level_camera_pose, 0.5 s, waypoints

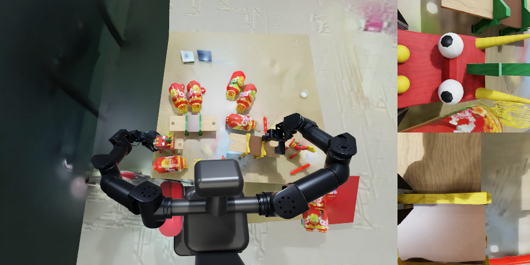R 412 1172 353, -30 95 4, -95 -30 11, 12. L -280 1252 350, 62 79 -3, -4 -1 -100, 89. Camera 1326, -1 95 32, 100 1 0
R603793338470595504405470511012 L430813337562579497496499400089

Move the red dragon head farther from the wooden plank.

R603793338470595503405470511000 L424802337561579497497499400090
